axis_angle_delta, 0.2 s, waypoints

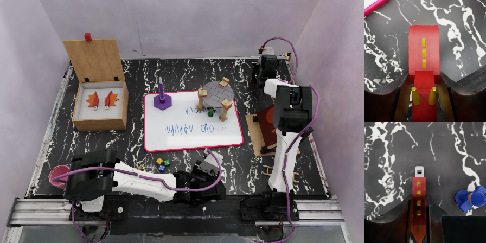R 613 -345 42, 85 -6 -53, -7 -100 1, 17. L 104 -77 65, 67 -37 -64, -48 -87 0, 36. Camera -168 12 930, 51 -1 -86, 0 -100 1

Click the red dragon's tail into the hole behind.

right position: -2.8 0.2 4.0; rotation: -0.22 0.13 0.97 7.9; gripper: 0.0
left position: 1.2 0.6 2.6; rotation: 0.00 0.12 -0.99 7.6; gripper: 0.0
